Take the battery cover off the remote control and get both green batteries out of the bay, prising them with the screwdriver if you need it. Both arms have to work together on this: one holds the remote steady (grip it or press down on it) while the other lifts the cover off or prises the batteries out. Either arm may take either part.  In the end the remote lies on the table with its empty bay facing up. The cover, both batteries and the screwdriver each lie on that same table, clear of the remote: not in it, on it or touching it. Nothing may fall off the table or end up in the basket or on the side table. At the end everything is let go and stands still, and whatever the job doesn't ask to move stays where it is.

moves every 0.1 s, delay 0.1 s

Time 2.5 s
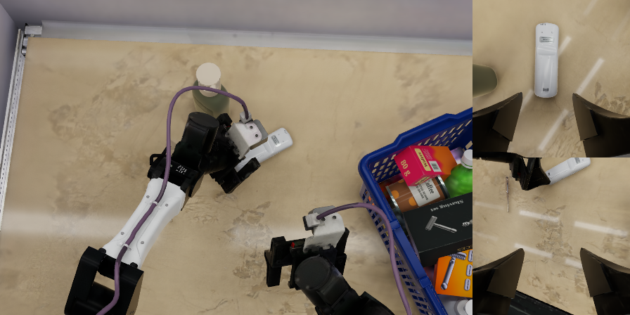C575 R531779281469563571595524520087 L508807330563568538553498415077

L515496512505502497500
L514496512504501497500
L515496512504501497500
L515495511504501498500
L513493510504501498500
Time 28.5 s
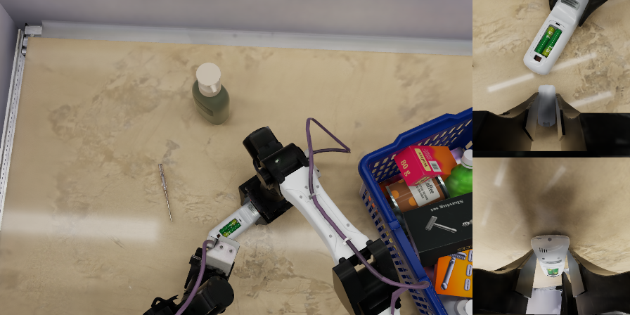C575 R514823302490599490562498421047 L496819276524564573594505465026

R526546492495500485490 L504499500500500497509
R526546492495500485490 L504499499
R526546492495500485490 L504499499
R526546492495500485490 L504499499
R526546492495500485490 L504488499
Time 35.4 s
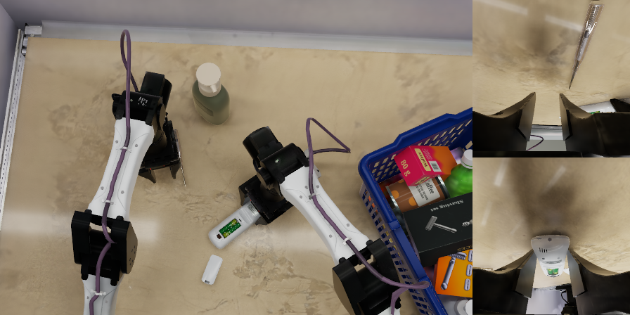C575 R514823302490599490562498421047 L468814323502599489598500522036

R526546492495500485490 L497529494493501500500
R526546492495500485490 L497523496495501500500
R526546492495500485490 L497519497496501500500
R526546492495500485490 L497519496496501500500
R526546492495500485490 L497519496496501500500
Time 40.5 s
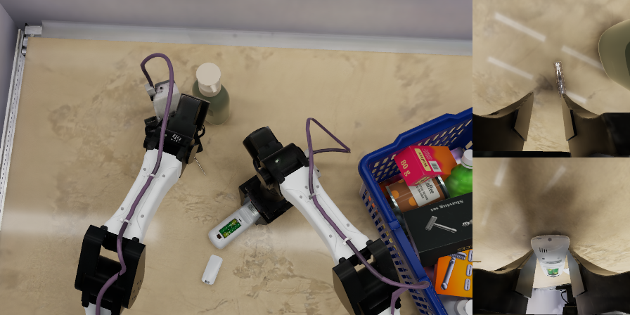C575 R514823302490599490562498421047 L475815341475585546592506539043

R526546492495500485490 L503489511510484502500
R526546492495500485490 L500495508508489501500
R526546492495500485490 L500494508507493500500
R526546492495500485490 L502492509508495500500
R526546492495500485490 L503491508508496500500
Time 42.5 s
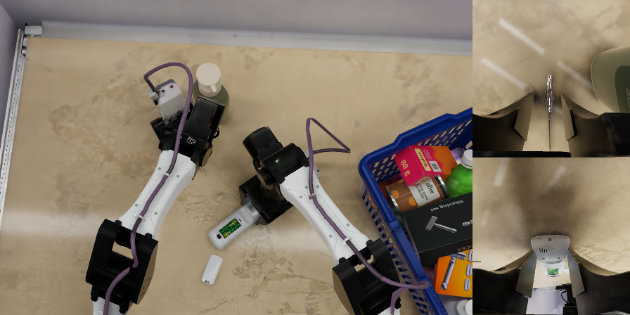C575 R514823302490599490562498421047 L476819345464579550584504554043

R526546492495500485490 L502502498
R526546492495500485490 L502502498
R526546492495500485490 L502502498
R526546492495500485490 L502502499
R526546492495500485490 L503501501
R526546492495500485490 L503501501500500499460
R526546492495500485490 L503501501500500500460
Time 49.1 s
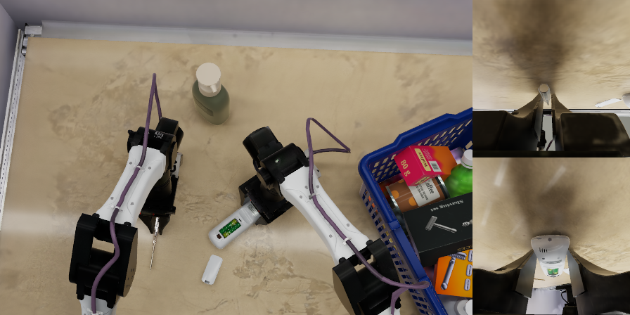C575 R514823302490599490562498421047 L465821295494594466599502488012

R526546492495500485490 L501477504501501500489
R526546492495500485490 L501463504502501500489
R526546492495500485490 L501450503
R526546492495500485490 L505442505509500498490
R526546492495500485490 L508436508516501497490
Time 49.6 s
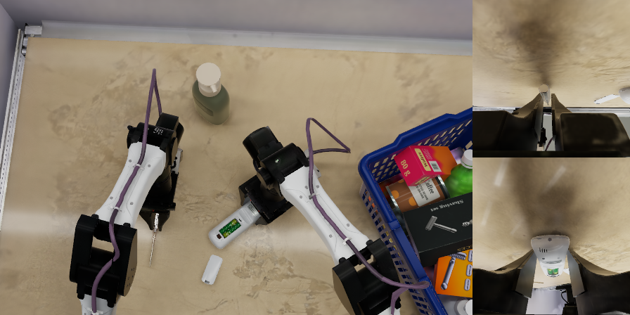C575 R514823302490599490562498421047 L465818297493594467599503488012

R526546492495500485490 L512435511523501495490
R526546492495500485490 L515435515529501494490
R526546492495500485490 L518442515531501493490
R526546492495500485490 L518450517531501493490
R526546492495500485490 L518458520531500493490
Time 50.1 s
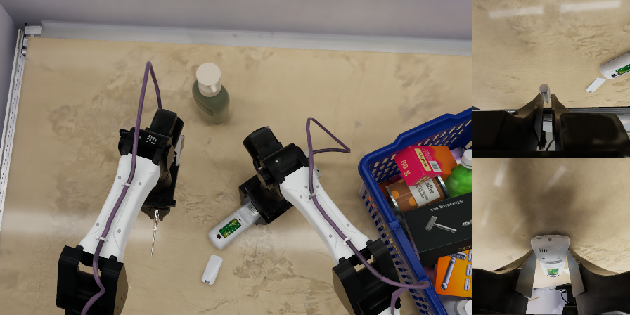C575 R514823302490599490562498421047 L468802300497600491599502486012

R526546492495500485490 L518461523532500493490
R526546492495500485490 L519462524533500493490
R526546492495500485490 L520461526535500492490
R526546492495500485490 L521460528536500492490
R526546492495500485490 L521459529537500491490
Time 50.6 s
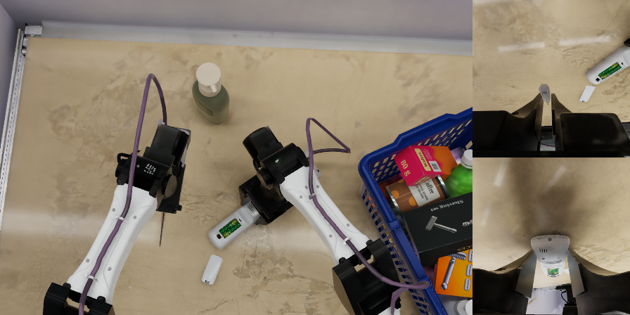C575 R514823302490599490562498421047 L472797303500598519599503485012

R526546492495500485490 L521459531538500491490
R526546492495500485490 L522459532538500490490
R526546492495500485490 L522458534539500490490
R526546492495500485490 L523457535539500489490
R526546492495500485490 L523456536540500489490
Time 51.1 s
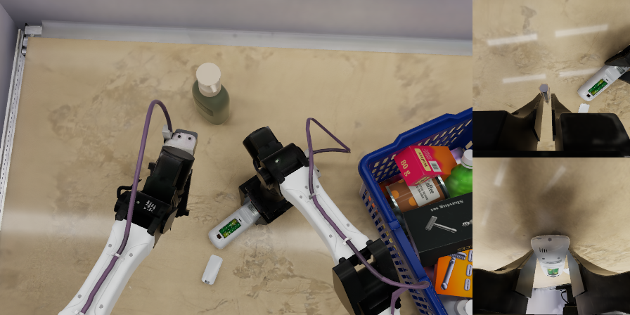C575 R514823302490599490562498421047 L477794308505587549598503483012

R526546492495500485490 L523454536541501488490
R526546492495500485490 L524453536542501488490
R526546492495500485490 L524451536542501488490
R526546492495500485490 L524449537543502489490
R526546492495500485490 L524447536544502489490
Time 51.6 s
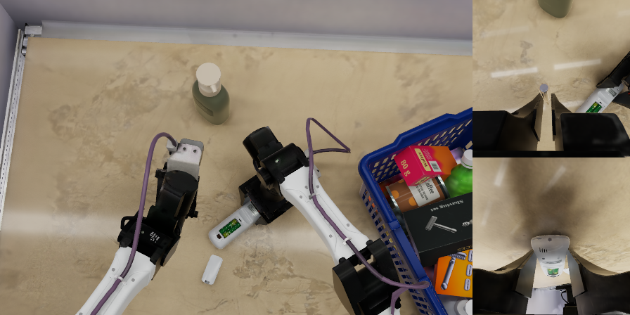C575 R514823302490599490562498421047 L482796313510568573598503483012

R526546492495500485490 L523448536544502488490
R526546492495500485490 L524449535545502488490
R526546492495500485490 L523451534543502488490
R526546492495500485490 L522456530539502489490
R526546492495500485490 L519458525534502490490
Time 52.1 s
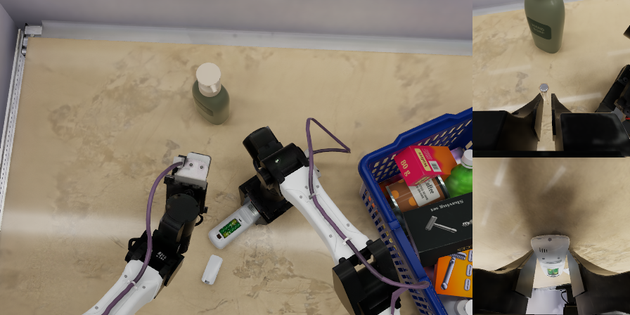C575 R514823302490599490562498421047 L487797321516538591598504481012

R526546492495500485490 L515453520529501490490
R526546492495500485490 L514451518527501490490
R526546492495500485490 L513453515526501491490
R526546492495500485490 L513459513525502492490
R526546492495500485490 L513466511524502493490
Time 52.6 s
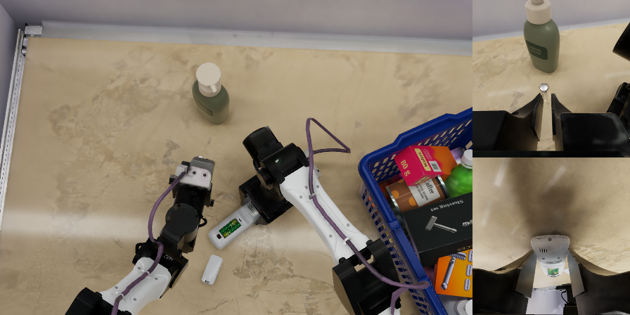C575 R514823302490599490562498421047 L490796326518518597598504482012

R526546492495500485490 L512465510522502493490
R526546492495500485490 L511461508520502493490
R526546492495500485490 L509458505517502494490
R526546492495500485490 L508458504514501494490
R526546492495500485490 L507463503512501495490
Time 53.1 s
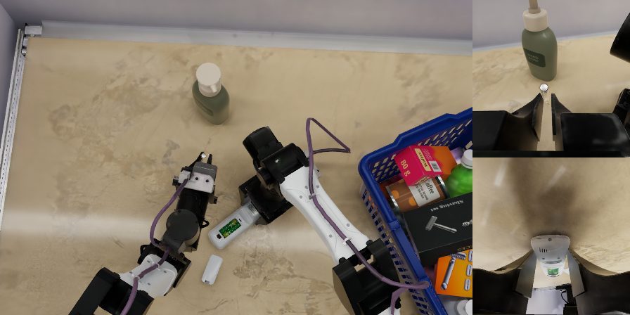C575 R514823302490599490562498421047 L492797328519507598598504481011

R526546492495500485490 L507466502510501496490
R526546492495500485490 L506467502510502496490
R526546492495500485490 L506469502509502496490
R526546492495500485490 L504473502508501496490
R526546492495500485490 L503477502506501497490
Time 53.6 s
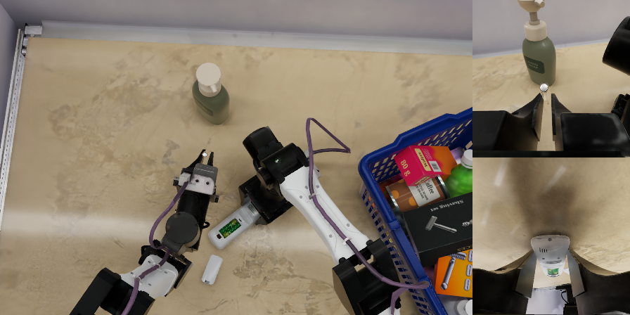C575 R514823302490599490562498421047 L492794329519502598598504481011

R526546492495500485490 L503481501504501497490
R526546492495500485490 L502488501503500498490
R526546492495500485490 L502495502
R526546492495500485490 L502501502
R526546492495500485490 L501504502
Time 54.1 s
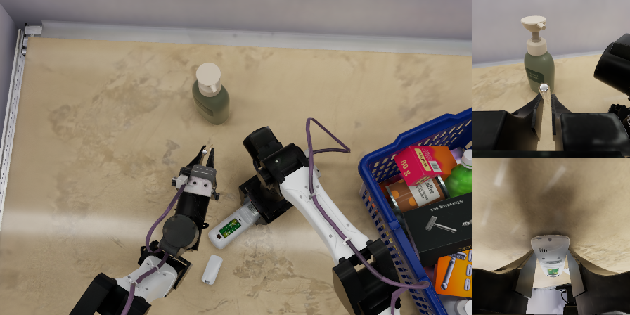C575 R514823302490599490562498421047 L493788329519495598598502481011

R526546492495500485490 L500505501
R526546492495500485490 L500507500
R526546492495500485490 L500507500
R526546492495500485490 L500507500
R526546492495500485490 L500506500
R526546492495500485490 L500506500
R526546492495500485490 L500506500
R526546492495500485490 L500506500
R526546492495500485490 L500505500
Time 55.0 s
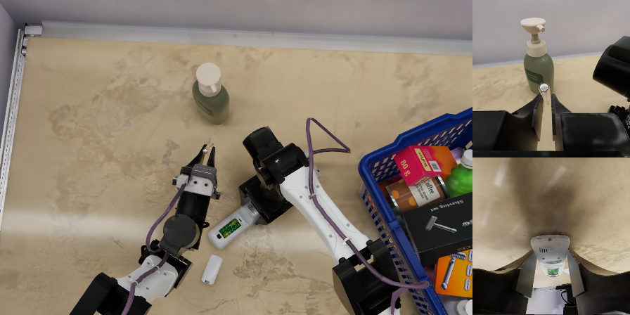C575 R514823302490599490562498421047 L493787329519495598598502481011

R526546492495500485490 L500503500
R526546492495500485490
R526546492495500485490
R526546492495500485490
R526546492495500485490 L499515499498500501509
R526546492495500485490 L498528498497500501500
R526546492495500485490 L498535497
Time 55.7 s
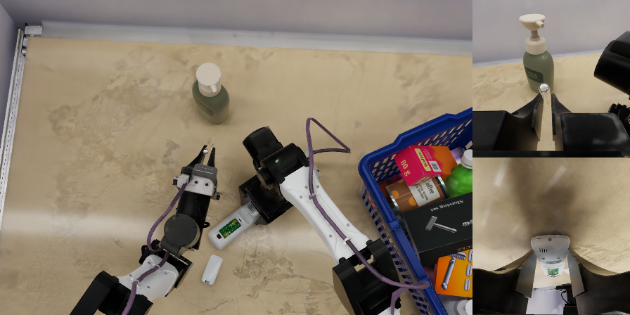C575 R514823302490599490562498421047 L493790329519497598598502481012

R526546492495500485490 L497533497
R526546492495500485490 L495532494497500501500
R526546492495500485490 L494530491496500502500
R526546492495500485490 L493529490494500503500
R526546492495500485490 L493527490493500504500
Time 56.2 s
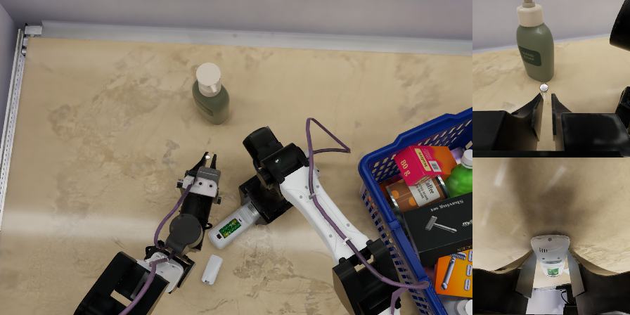C575 R514823302490599490562498421047 L493802329519501598598504481012

R526546492495500485490 L492530487492500505500
R526546492495500485490 L491534484490500506500
R526546492495500485490 L490533481491500505500
R526546492495500485490 L491531480492500505500
R526546492495500485490 L491527479494500503500
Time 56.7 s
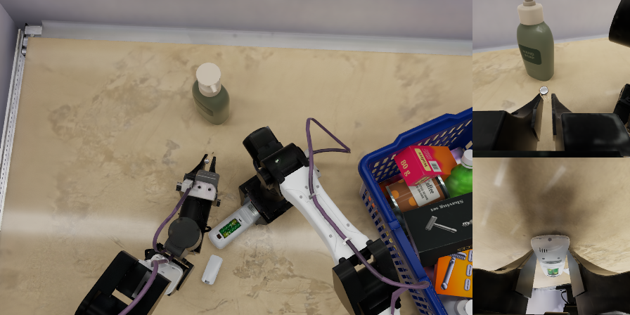C575 R514823302490599490562498421047 L493802328520500598598504480012

R526546492495500485490 L492522479496500502500
R526546492495500485490 L492520480494500502500
R526546492495500485490 L493516481491500502500
R526546492495500485490 L493513484491500502500
R526546492495500485490 L493511485489499502500
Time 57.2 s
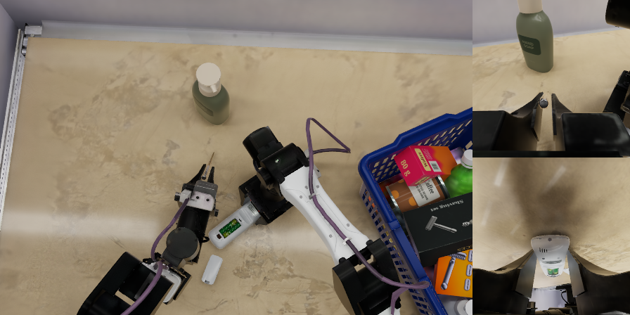C575 R514823302490599490562498421047 L492805323520502598598504480012

R526546492495500485490 L493509485488499502500
R526546492495500485490 L494507488490499501500
R526546492495500485490 L494506489493499500500
R526546492495500485490 L494506491495499500500
R526546492495500485490 L494506492496499500500
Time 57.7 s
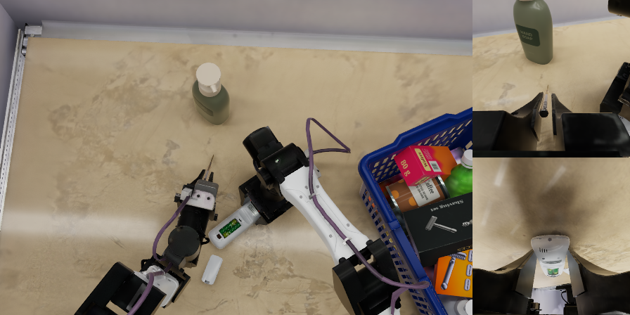C575 R514823302490599490562498421047 L492807321520510597598504479012

R526546492495500485490 L494505492496499500500
R526546492495500485490 L494505492496499500500
R526546492495500485490 L495504493497499500500
R526546492495500485490 L496503496
R526546492495500485490 L498502498
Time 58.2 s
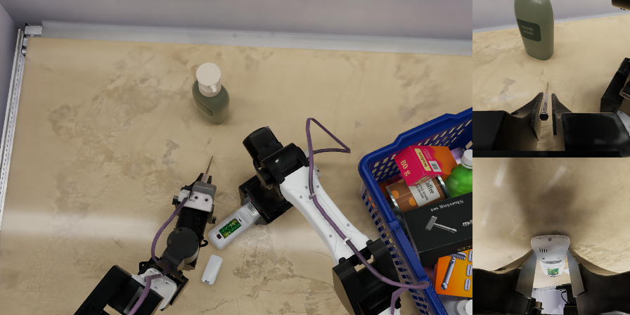C575 R514823302490599490562498421047 L491807319520513597598503480012

R526546492495500485490
R526546492495500485490
R526546492495500485490
R526546492495500485490
R526546492495500485490
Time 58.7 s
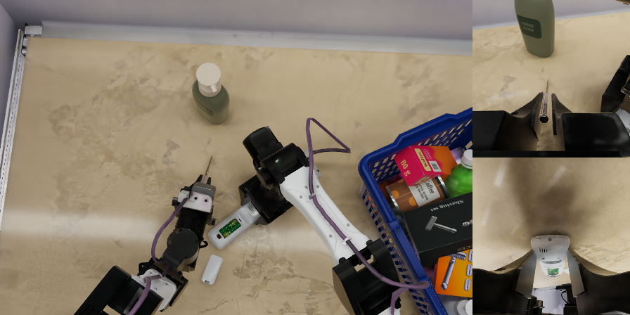C575 R514823302490599490562498421047 L490808319519514597598503480012

R526546492495500485490 L500498501
R526546492495500485490 L500498501
R526546492495500485490 L499481503496505502490
R526546492495500485490 L498465505491510504490
R526546492495500485490 L501450496488515506490
R526546492495500485490 L506441488487518506490
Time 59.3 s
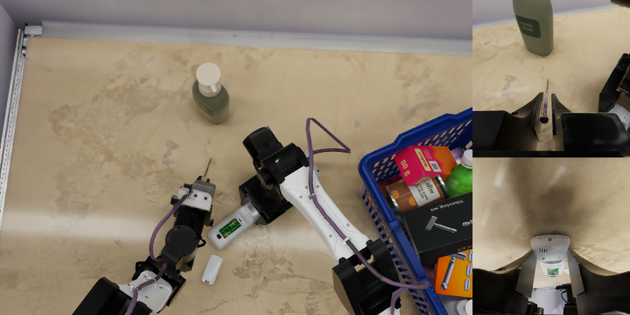C575 R514823302490599490562498421047 L490803318522519596597504477012

R526546492495500485490 L512466476484520508490
R526546492495500485490 L514497467480522512490
R526546492495500485490 L513519464478522514490
R526546492495500485490 L513525463478522514490
R526546492495500485490 L515513465482521511490
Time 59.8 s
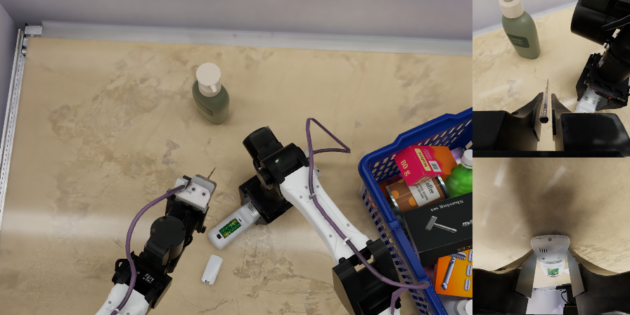C575 R514823302490599490562498421047 L491790309537536585591505458012

R526546492495500485490 L516499468486521508490
R526546492495500485490 L518493471488520506490
R526546492495500485490 L519494473489520505490
R526546492495500485490 L518496477491518504490
R526546492495500485490 L515498481492515503490
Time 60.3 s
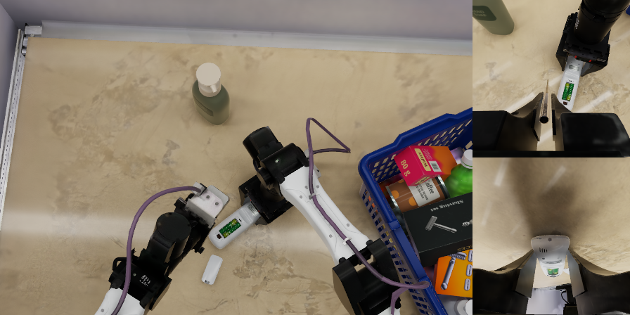C575 R514823302490599490562498421047 L493793298547556568581503441012

R526546492495500485490 L513497485494513502490
R526546492495500485490 L514494489497511501490
R526546492495500485490 L514492493498510500490
R526546492495500485490 L514491494499510499490
R526546492495500485490 L514491496499510499490
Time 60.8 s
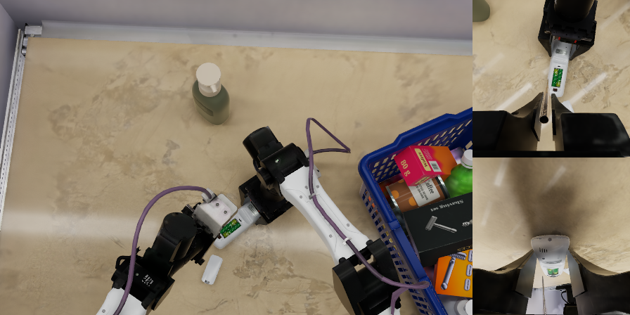C575 R514823302490599490562498421047 L495795291550565557575501433012

R526546492495500485490 L514491497499509499490
R526546492495500485490 L513490499500508498490
R526546492495500485490 L513490501501507498490
R526546492495500485490 L511491503502506497490
R526546492495500485490 L511491504502505497490
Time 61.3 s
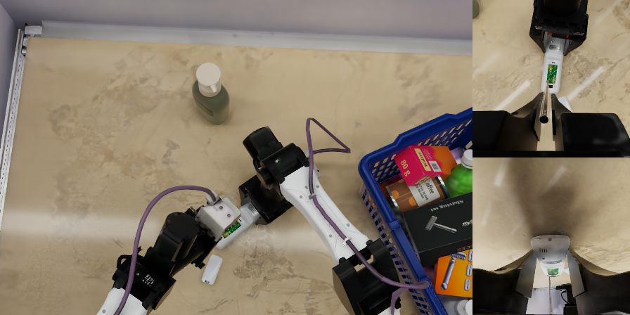C575 R514823302490599490562498421047 L495796289552567553572500430012

R526546492495500485490 L511490505502505497490
R526546492495500485490 L511490505502505497490
R526546492495500485490 L510491505502504498490
R526546492495500485490 L507496504501503499490
R526546492495500485490 L504501502
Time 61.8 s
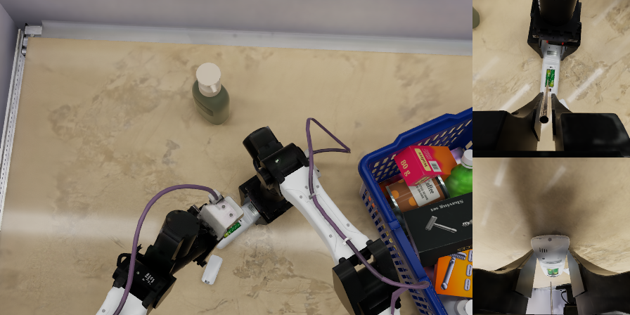C575 R514823302490599490562498421047 L498793290555565552569499428012

R526546492495500485490 L502503500
R526546492495500485490
R526546492495500485490
R526546492495500485490
R526546492495500485490
R526546492495500485490
R526546492495500485490
R526546492495500485490
R526546492495500485490
R526546492495500485490
R526546492495500485490
R526546492495500485490
R526546492495500485490
R526546492495500485490 L500502500
R526546492495500485490 L501504499500501500490
R526546492495500485490 L500507498
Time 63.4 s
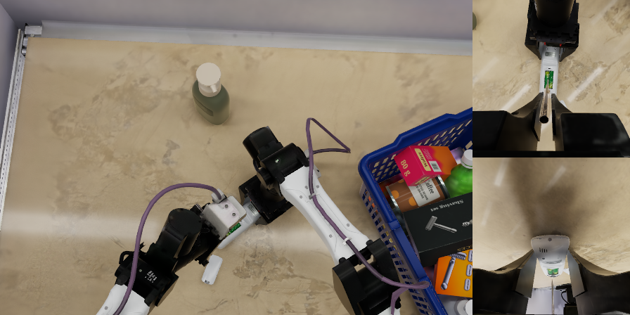C575 R514823302490599490562498421047 L499793290556565551568499427012

R526546492495500485490 L499511498
R526546492495500485490 L499515497
R526546492495500485490 L498518496
R526546492495500485490 L497521494497501502490
R526546492495500485490 L496522493496501503490
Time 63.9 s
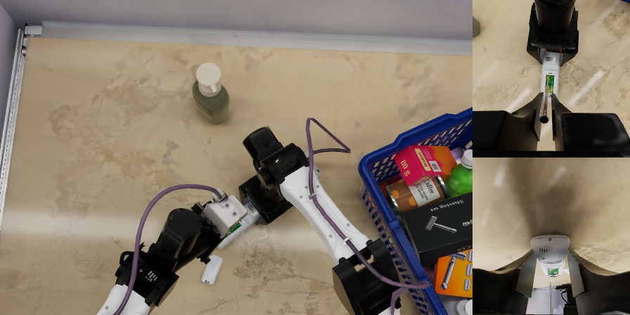C575 R514823302490599490562498421047 L500793292557563553568500427012

R526546492495500485490 L495522492496501503490
R526546492495500485490 L495521491496501503490
R526546492495500485490 L494520491496501503490
R526546492495500485490 L495519491496501503490
R526546492495500485490 L495517492496501503490
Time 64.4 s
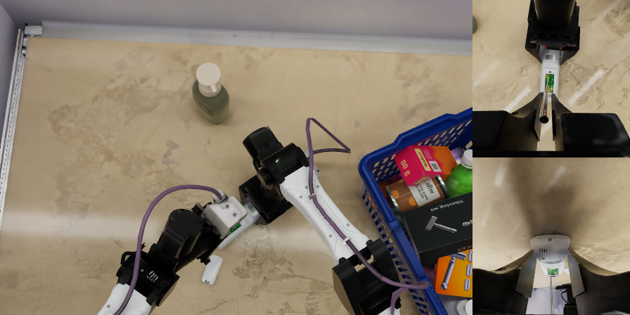C575 R514823302490599490562498421047 L499795291557563553568500427012

R526546492495500485490 L495517492496501503490
R526546492495500485490 L495517492496501503490
R526546492495500485490 L495517492496501503490
R526546492495500485490 L496515493496501503490
R526546492495500485490 L497510495497501502490
R526546492495500485490 L498505497
